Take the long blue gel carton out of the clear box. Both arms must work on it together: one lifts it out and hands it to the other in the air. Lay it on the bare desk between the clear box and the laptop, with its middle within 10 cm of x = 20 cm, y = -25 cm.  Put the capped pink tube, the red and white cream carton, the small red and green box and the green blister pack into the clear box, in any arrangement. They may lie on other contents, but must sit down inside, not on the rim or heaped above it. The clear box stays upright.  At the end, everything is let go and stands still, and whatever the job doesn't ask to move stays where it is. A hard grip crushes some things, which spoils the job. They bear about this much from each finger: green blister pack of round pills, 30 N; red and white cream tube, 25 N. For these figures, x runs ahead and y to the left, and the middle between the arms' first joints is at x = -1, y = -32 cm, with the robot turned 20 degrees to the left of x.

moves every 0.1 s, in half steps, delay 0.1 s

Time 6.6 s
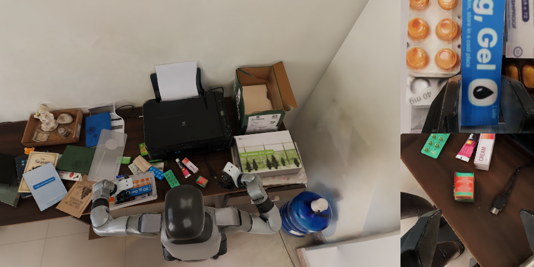C558 R521747344435567536551504586066e566730293 L413780336540591510526499403028e409722292

R483502506502490499500 L500460507
R481500507502490499500 L500456512502500499500
R483500506502490499500 L500454514
R484498508502490499500 L500454514
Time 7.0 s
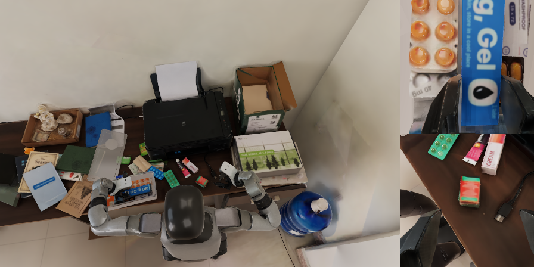C558 R518748344433567531546504589066e566729296 L412775335541591507525496403028e409719291

R485498507501492497500 L500458514503500498500
R484498508502492496500 L502460518501500497500e500476512
R484502508501492497500e502486518 L501460521498498497500e500480519
R484502508501490497500e502486518 L499464513492498498500
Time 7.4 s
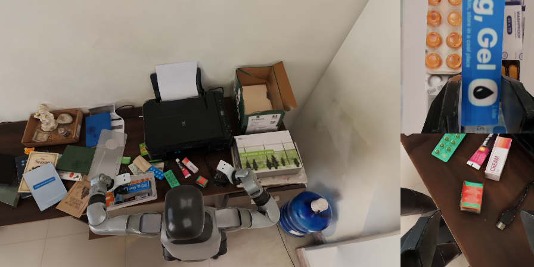C558 R515748345432568528541504591066e566729300 L413768338542591507524496403028e409716293

R481498507502490499500 L499472506488498496500
R478498507503490501500 L499468510489498498500
R481498507502490499500 L498470508489498498500
R481498507502490499500 L497470509490498499500
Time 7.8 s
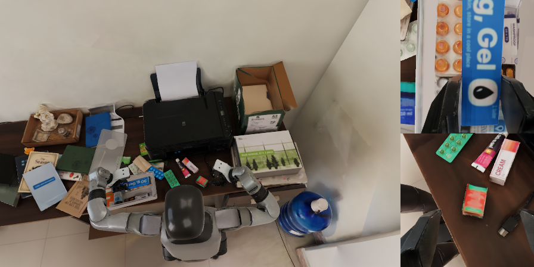C558 R512749346432569523535504594066e566727303 L414763340544590502524490404028e409715296

R485498507502492499500 L497476507490498499500
R485500507502492499500 L509488503494498502500
R483498511504490500500 L521498499496498500500
R480496510504490500500 L530500502500502500500
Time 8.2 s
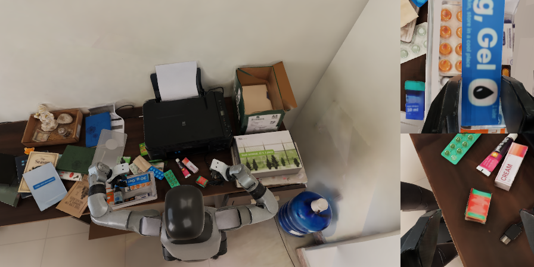C558 R509749346431570519530504595066e565727306 L414759341543590497525485404028e410712299

R480498510504490500500 L533496510
R480498510503490498500 L533494510504502500500
R480498510503490498500 L533494510
R480496510503490498500 L534492512507502500500
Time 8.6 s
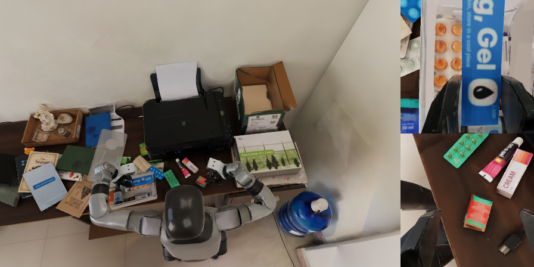C558 R505750348431571515524504597066e563727310 L420760342543590497523485404028e410712299

R487496509503492501500 L524492511506500501500
R487496509503492501500 L524492511506500501500
R483496511504492500500 L528492513507500500500e502486503
R479494511506490498500 L533492514507502500500e502486503
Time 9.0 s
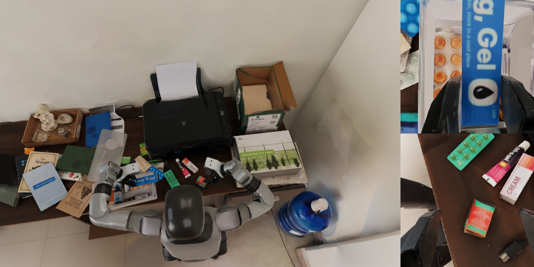C558 R503750348430571511519504598066e562726313 L425760343543590498523487404028e410711299

R480496510504490500500 L534494509
R480496510504490500500 L534500504502502499500
R479496511504490500500 L534496509
R479494511504488500500 L536496512506502498500
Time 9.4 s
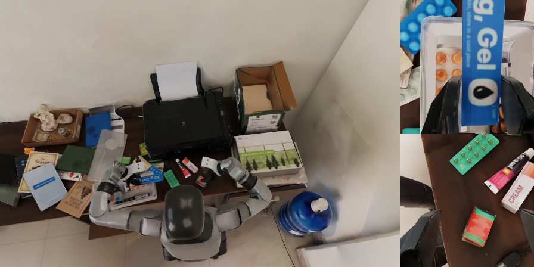C558 R499751349431572507513504599066e560726317 L430760344542591499522488403028e410709299

R485494510504492500500 L526494512
R486494511504492500500 L527494509506502501500
R483494511504490500500 L531492511507502500500
R480494513504490500500 L535492511507502500500
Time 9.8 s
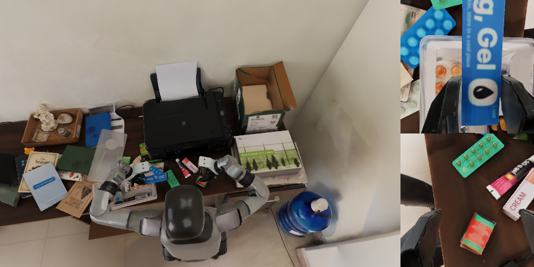C558 R497751350431572503508504600066e558726320 L435760345542591500521490403028e410710300

R479494511504490500500 L535492511507502500500
R479494511506490498500 L538492511507502500500
R479492511506488498500 L538492511507504500500
R479492511507488500500 L536492512507502500500
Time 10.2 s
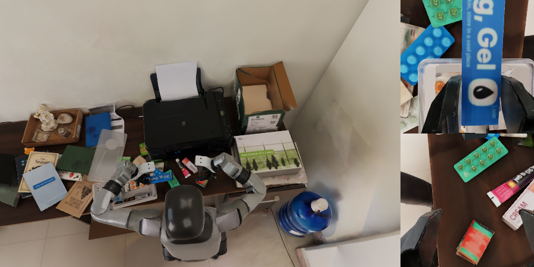C558 R493752350432573498502504600066e555726323 L441760345542591501520492402028e410711302

R484492512506492501500 L525492510507502500500
R483492511506492501500 L527492509507502500500
R481492512506490501500 L530492509507502500500
R477490512507488500500 L536492512509502499500
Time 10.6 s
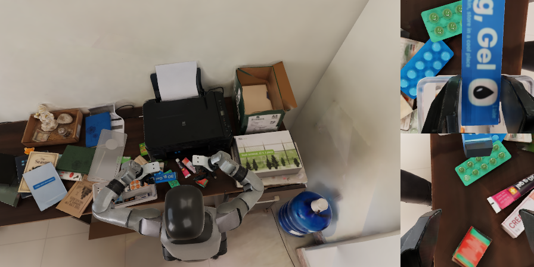C558 R491753351432573495496504600066e553725325 L446760346541591502519494402028e411712304

R478492514506490498500 L535492511507502500500
R477492512506490498500 L537492510507502500500
R479492511506490501500 L536492508507502500500
R479490511506488501500 L533494507507502500500
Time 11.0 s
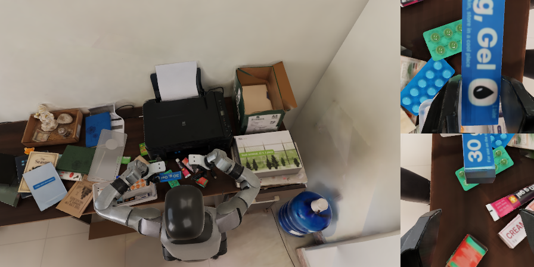C558 R487753352434574491490504599066e550725328 L452760347541591504518496402028e412714307

R483488511506490501500 L526494507504502500500
R488488510506494501500 L524488508
R494488509506498501500 L524482511
R494486509507498503500 L525478510504502500500
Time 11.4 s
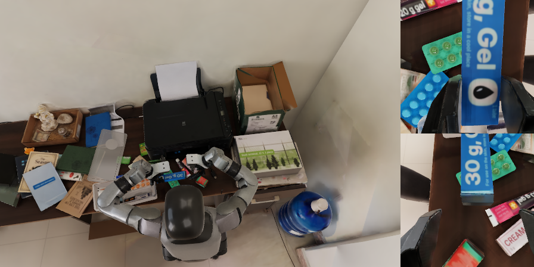C558 R485754352434575488486504599066e548724330 L457759347541591505517497402028e413715310

R494486509507498503500 L523480509
R494484509507498503500 L522480508
R496488505 L520482509
R498492504 L519482507503502501500
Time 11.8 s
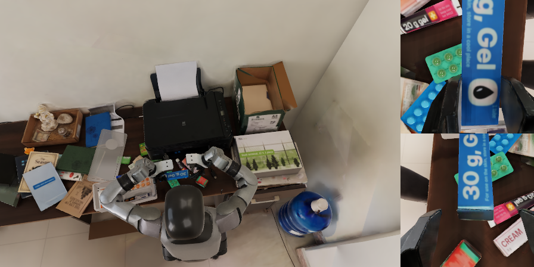C558 R485753353434574488485503599066e548724330 L460757348541591505517498401028e415715313

R498494501 L517484508
R498496501 L516484506
L514486507
L514486507504504500500
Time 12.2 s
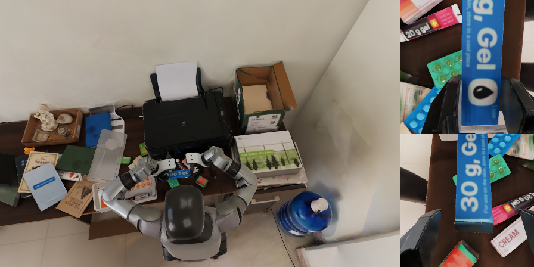C558 R485752354434574489485501599066e548724330 L463755348541591505516498401028e416715316

L513486509
L510486508
L512488507
L512488507
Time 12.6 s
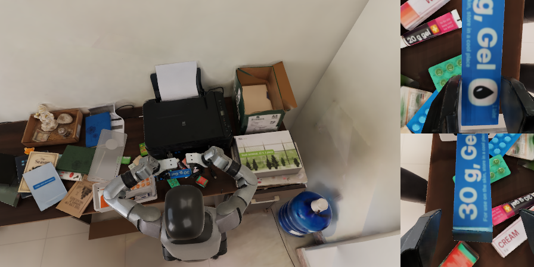C558 R485752353434574489485501599066e548724330 L464754349541591505515498401028e417714317

L510488508
L510486508
L510486508
L512486507
